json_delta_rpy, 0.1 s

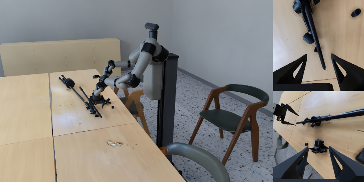R 352 -373 117, 40 62 -68, 33 -78 -53, 62. L 448 -83 77, -2 -24 -97, -99 10 0, 73. Base. Camera 705 1616 832, -30 -89 -34, -95 32 0

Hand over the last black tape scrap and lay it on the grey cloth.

{"right": {"position": {"x": 1.5, "y": -14.4, "z": -1.4}, "rotation": {"roll": -3.2, "pitch": -0.9, "yaw": -0.8}, "grip": 0.65}, "left": {"position": {"x": 0.0, "y": 0.9, "z": -0.5}, "rotation": {"roll": 0.2, "pitch": 0.1, "yaw": 0.0}, "grip": 0.82}}
